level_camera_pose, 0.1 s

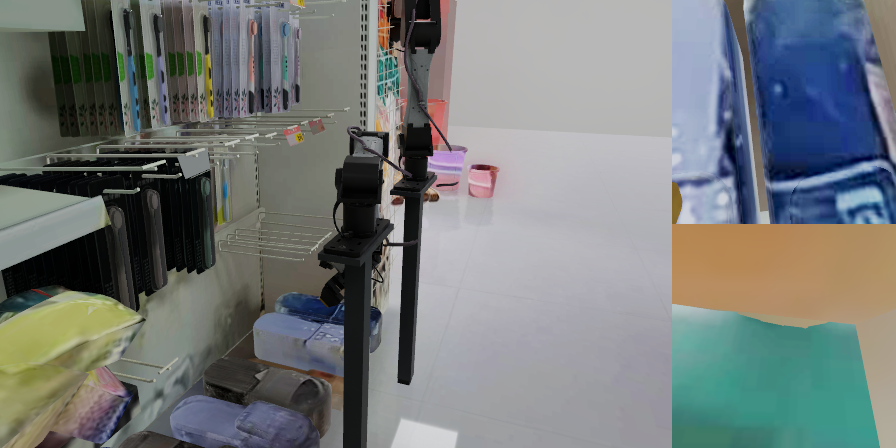R 61 35 1694, -78 54 32, 37 -2 93, 94. L -5 661 1302, -54 76 35, 48 -6 87, 94. Camera 848, 0 33 94, 100 0 0
R515509673422554532537498593094 L499665575446576535548494587094

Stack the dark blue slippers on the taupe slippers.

L494665581436570532536491593094
